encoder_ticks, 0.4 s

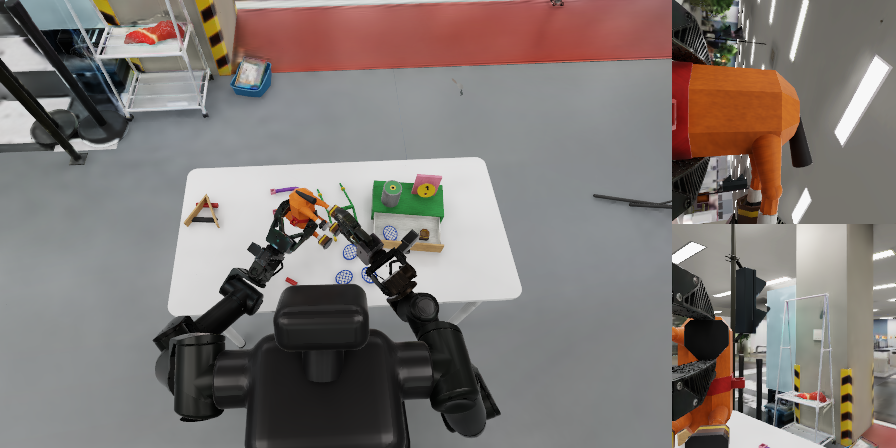R joints 14 -20 10 -131 -111 15 -19, 454 -38 310, 80 60 0, 0 -1 -100, 35. L joints -21 32 -54 -79 35 -48 -2, 523 49 265, 71 -58 40, -63 -77 0, 72. Camera -96 -15 1280, 47 -2 -88, -3 -100 0
2202,1815,2159,553,784,2213,1837,35,1807,2416,1429,1154,2452,1501,2025,72

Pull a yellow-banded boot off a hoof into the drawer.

2244,1791,2122,524,761,2220,1848,0,1807,2416,1428,1154,2453,1501,2026,31
